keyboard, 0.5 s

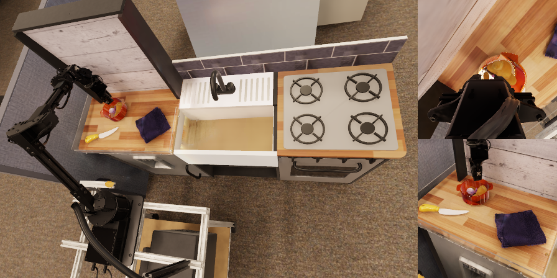R -566 641 438, 5 100 -6, 57 -8 -82, 19. Camera 700, -26 90 34, 96 28 0

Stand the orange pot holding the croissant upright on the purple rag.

> a8 f6 w6 e1 x1
